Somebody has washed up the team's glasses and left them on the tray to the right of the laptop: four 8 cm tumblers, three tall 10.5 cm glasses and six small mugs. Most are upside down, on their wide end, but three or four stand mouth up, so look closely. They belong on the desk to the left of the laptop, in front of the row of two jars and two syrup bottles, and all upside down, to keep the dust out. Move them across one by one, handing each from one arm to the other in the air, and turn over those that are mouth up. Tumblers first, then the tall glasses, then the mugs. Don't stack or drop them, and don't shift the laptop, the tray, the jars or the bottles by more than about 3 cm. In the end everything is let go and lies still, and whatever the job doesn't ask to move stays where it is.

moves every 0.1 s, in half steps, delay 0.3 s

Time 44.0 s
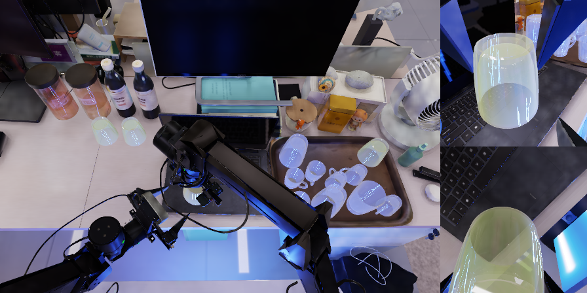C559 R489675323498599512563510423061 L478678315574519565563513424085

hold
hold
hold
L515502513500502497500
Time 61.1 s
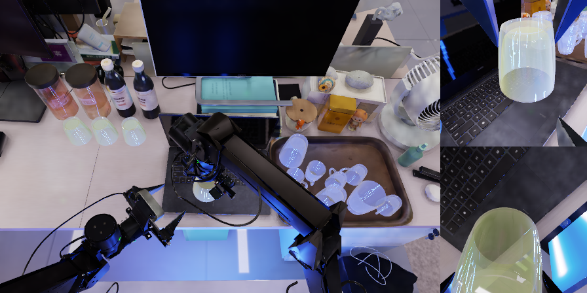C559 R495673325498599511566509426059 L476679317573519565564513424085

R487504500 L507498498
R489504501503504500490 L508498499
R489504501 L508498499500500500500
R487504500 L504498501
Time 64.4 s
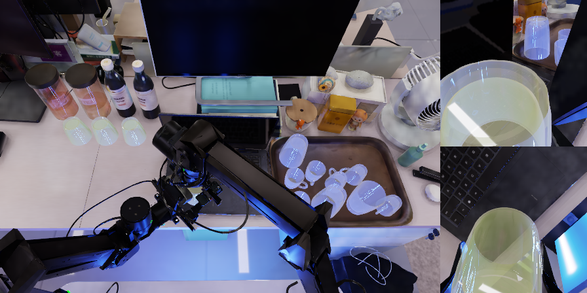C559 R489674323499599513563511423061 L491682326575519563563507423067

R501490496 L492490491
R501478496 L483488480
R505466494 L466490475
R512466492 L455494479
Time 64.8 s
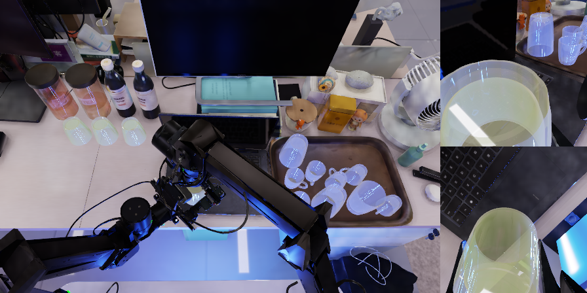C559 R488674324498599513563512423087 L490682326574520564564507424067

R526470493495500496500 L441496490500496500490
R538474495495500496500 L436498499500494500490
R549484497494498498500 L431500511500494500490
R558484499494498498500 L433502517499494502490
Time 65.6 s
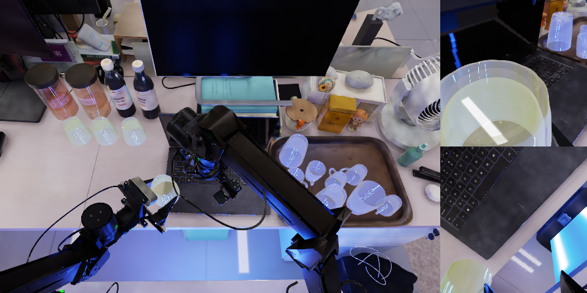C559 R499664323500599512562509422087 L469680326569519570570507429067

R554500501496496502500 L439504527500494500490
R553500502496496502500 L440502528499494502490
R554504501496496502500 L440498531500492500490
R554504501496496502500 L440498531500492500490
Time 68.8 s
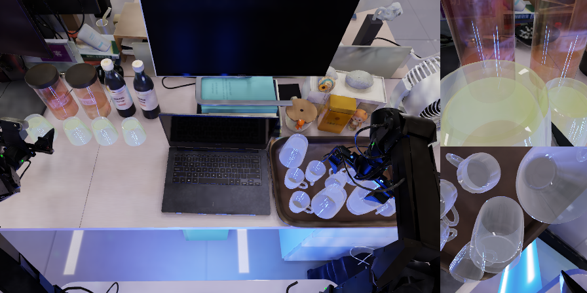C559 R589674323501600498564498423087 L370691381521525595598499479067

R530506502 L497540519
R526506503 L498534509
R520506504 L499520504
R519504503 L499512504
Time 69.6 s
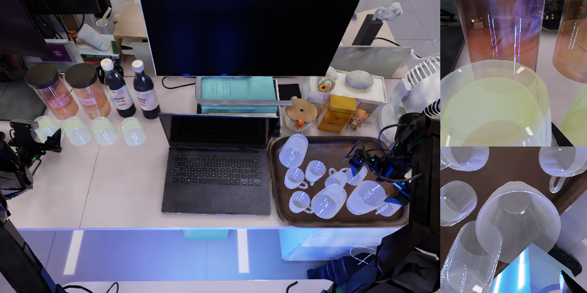C559 R602677322500600497565497424087 L367705389518525595598498482068

R509502502 L499500486
R507504504 L498492475
R507504504 L495480465
R506502505 L494472466
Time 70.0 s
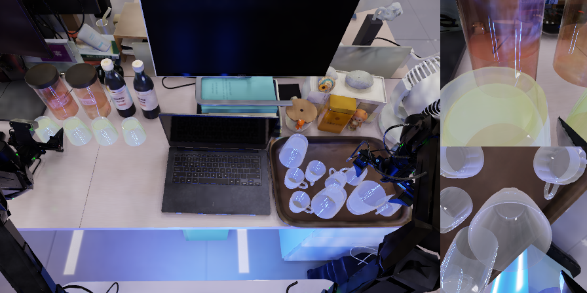C559 R604677322500600497565497424087 L367705389517523596598499482085

R506502505 L499478470
R502502504 L502488478
R502502504 L501492483
R502502504 L501492483
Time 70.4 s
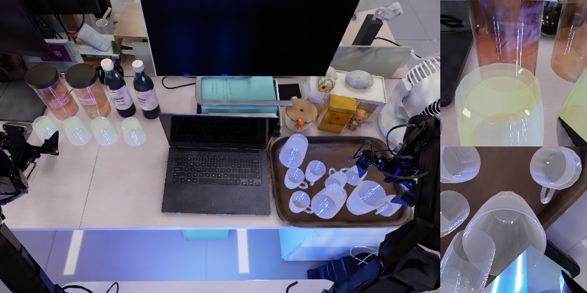C559 R606678322500600497565497424087 L365701384517523596599498483085

R502502504 L500492482
R502500504 L500490484
R502500504 L500492484
R500502503 L500492484
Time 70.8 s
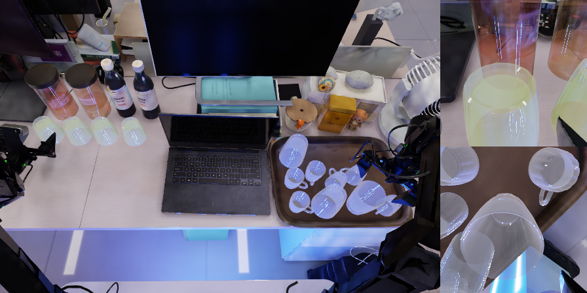C559 R607678322500600497565497424087 L365699381517524596599498483085

L502494486
R499502504 L502498491
R499502504 L504500495
L504502495
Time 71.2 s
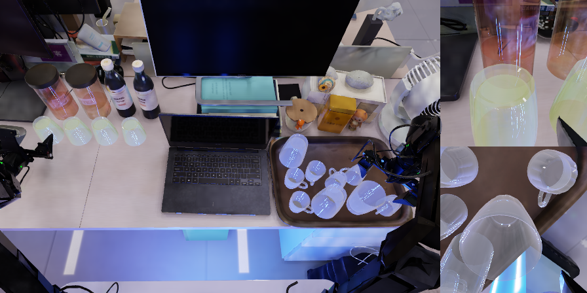C559 R607678322500600497565497424087 L364697379517523596599498483085

L504502495
L504502495
hold
hold
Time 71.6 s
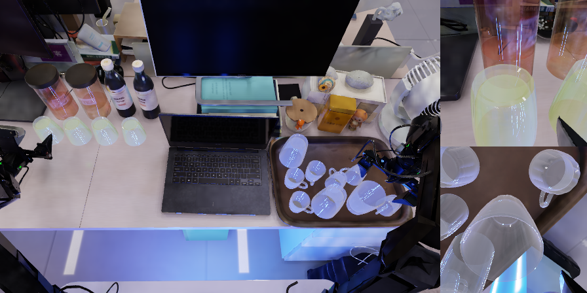C559 R607678322499600497565498424087 L364697378517524596599498483085

hold
hold
R500516497 L511496493497502497500
R500532497 L521494487495502493500
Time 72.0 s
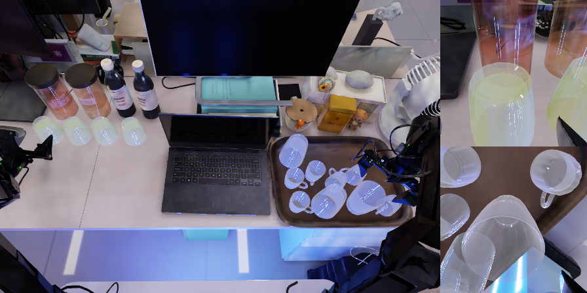C559 R607678322499600498565499424087 L365697378518524595598497482085

R500546497 L534490481495506488500
R501548498 L542492478493506484500
R501542498 L549492476491508480500
R502534501 L552490475489508478500
R502524501 L556490474489510478500
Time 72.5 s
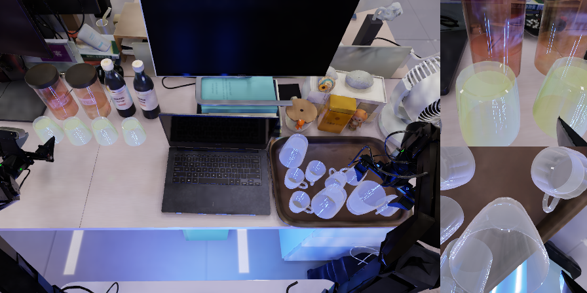C559 R607685322498600497565498424087 L369695375521526594598493481085

R499518502 L557490475489510478500
R500510500501498498460 L557492475488508477500
R498504499500498500460 L558492478488508477500
R498500499500498500460 L558492478489508478500
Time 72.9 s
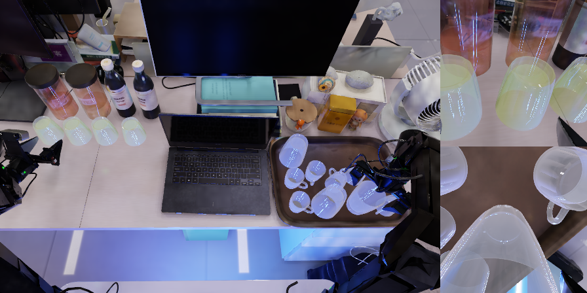C559 R607692322499600497565499424087 L378692370529528592595480476085

R498500499500500500460 L558492478489510478500
R500490497498500499460 L557492475487510479500
R500478497 L556492476487510479500
R498460499500500500490 L557494475487508479500
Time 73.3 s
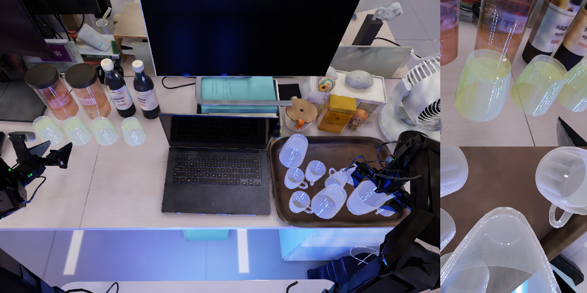C559 R607693322499600498566499425074 L389690365537530588590467473085

R497446500503500500490 L559494476488508477500
R492436506509500502490 L559492476488510477500
R487428513515500504490 L558490478488510477500
R478432521520500507490 L556490476487510479500
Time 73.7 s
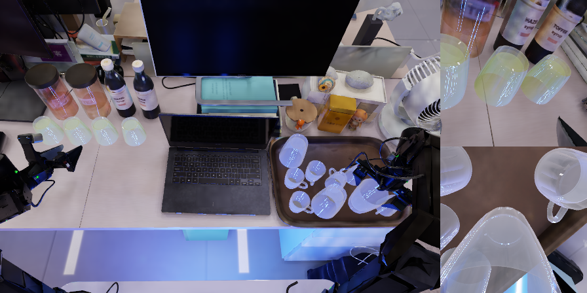C559 R607688322499600498566499425074 L399688360546531584584454471085

R473440527524502509490 L556492476487510479500
R460450532527502512490 L557492475487510479500
R452456538531502513490 L557492475487510479500
R438464537533500517490 L556490476487510479500
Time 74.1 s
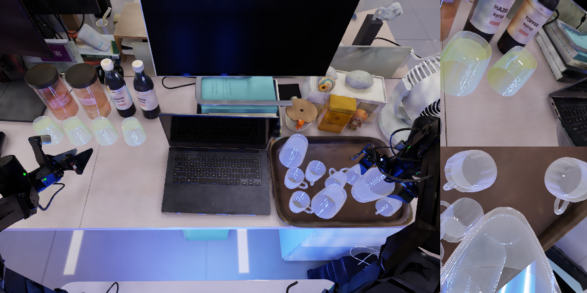C559 R606677326497600508566508425074 L410685356554530579576442469085

R431470536533500520490 L556490476485508480500
R424476525530500520490 L557490475485510480500
R422480521529500521490 L555490475485510480500
R420482514526500522490 L555490475484510479500
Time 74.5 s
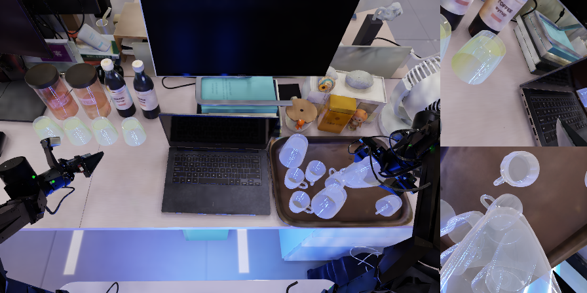C559 R597671331489596524564526428074 L420683351562528573566432469085

R422484513526498522490 L555490475484510479500
R420484509526498522490 L555490475485510480500
R421484507528498523490 L555488475485510480500
R420484506526498525490 L555484475488510480500
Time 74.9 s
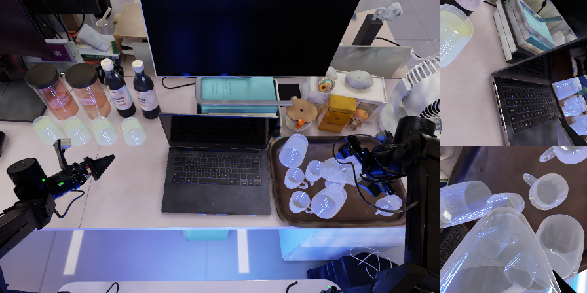C559 R583669332478590537561542433074 L430680346570526567556422472085

R420484506526496525490 L555484475485510480500
R418484505526494525490 L553484477485510480500
R419482503526494525490 L553484477487512481500
R419480503526494525490 L552486475487512481500
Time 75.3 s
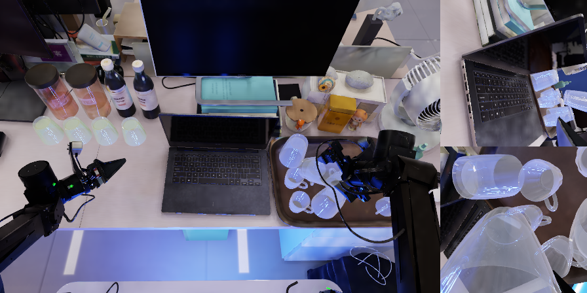C559 R569669331468582547555557439074 L440678341577522560545414475085

R419478503526494525490 L552484475486510483500
R419478503525494526490 L552484475484510482500
R419478500525494526490 L550484477484510482500
R420476499527494527490 L550484477486508483500
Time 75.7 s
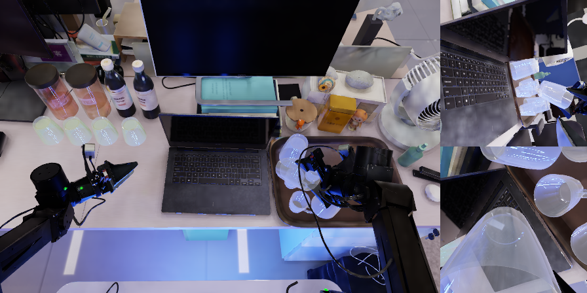C559 R555670329457571555549570448074 L450675336583518552533408479085

R420474499527494527490 L550482477486508483500
R422472500528494526490 L547484482486508483500
R425472500528494526490 L542484483486508486500
R426470498529494527490 L538488485487506487500
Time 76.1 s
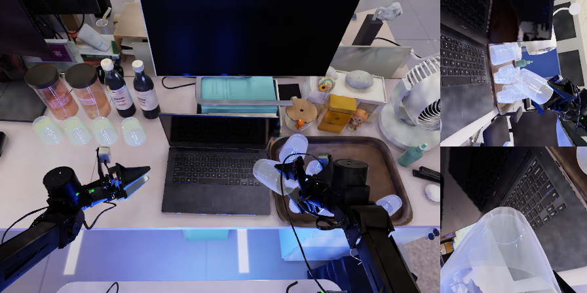C559 R540671327446559561540581457074 L461672331589513544521403486085

R426468498529496527490 L534490487488504490500
R426464495529496527490 L527490489491504490500
R426460495530496530490 L525492492492502491500
R434460495528496529490 L521494494494502492500
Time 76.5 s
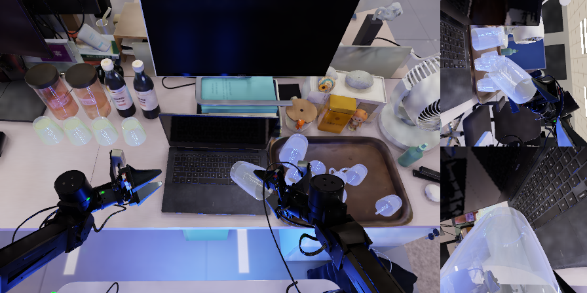C559 R526672324436544563531590468074 L469669326592508537512401492085

R441460495527498527490 L519496495492502494500
R451458496525498523490 L515498497492502494500
R459460497522498521490 L514498499494500495500
R467460499520500519490 L513498497495500496500
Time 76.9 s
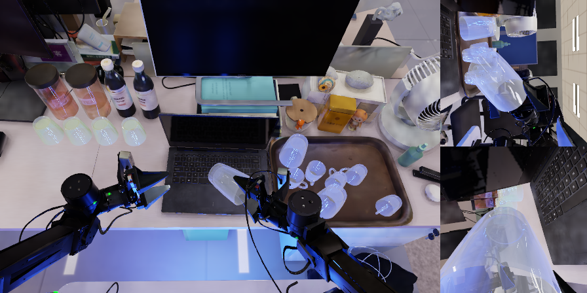C559 R513672321429529565520596479074 L473667324594505534507400496085

R471462497517500520490 L511498499
R476462498516500518490 L511498499495500496500
R480464499516500516490 L510498501495500496500
R483464499514500514490 L510498501495500496500
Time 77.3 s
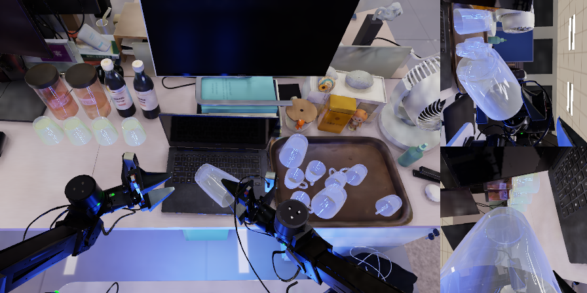C559 R506671320426519565513598486074 L476666322595503532504400499085

R484466497514500514490 L510500501
R484466497514500514490 L511498499495500496500
R486466498514500514490 L510498501495500496500
R486466498513500513490 L506500502
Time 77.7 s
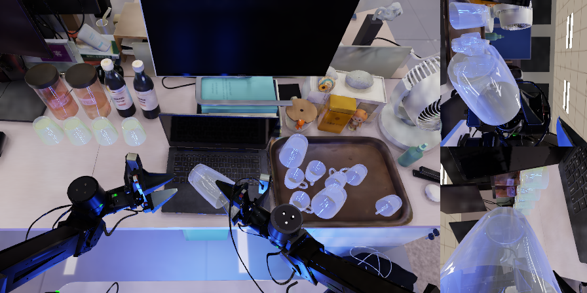C559 R502671319425514565509599490074 L478665321595502530502400500085

R487466497511500515490 L505502504
R491468498510500513490 L502502504
R497468500511502512490 L501502506
R500468503509502510490 L501502506
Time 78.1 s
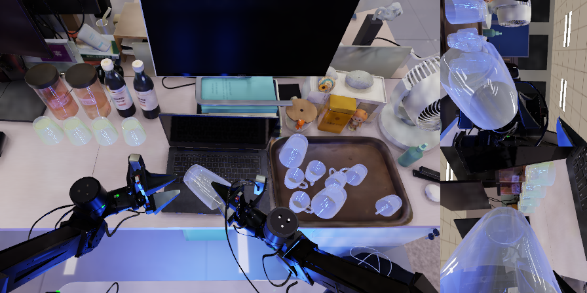C559 R499670318424510564507599492074 L479665320596501529501400502085

R499470502508502509490 L502502504
R499470502508500509490 L502502504
R499470502508500509490
R499474502508500506490
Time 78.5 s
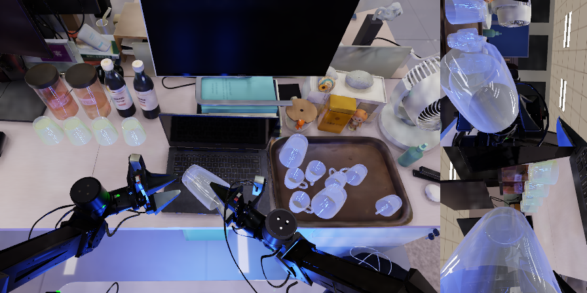C559 R499670318424508564505600493074 L479665320596501529501400502085

R499482502506500505490
R500488500
R500494500
hold
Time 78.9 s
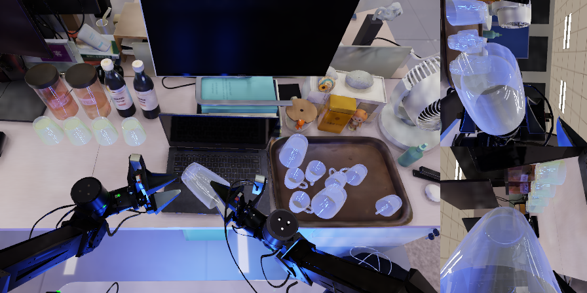C559 R499668318424505565502600496074 L479665321595501530500400503085

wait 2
L519502503500502497500
L538506508
L551506511500502497500
L557504516
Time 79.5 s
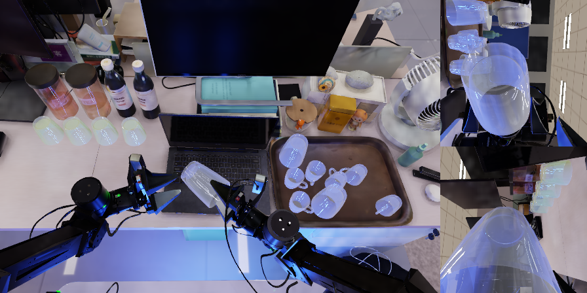C559 R499666318424503565501600497074 L480666321595501530500400503085

L553502515
L544498516
L529498511
L522500508
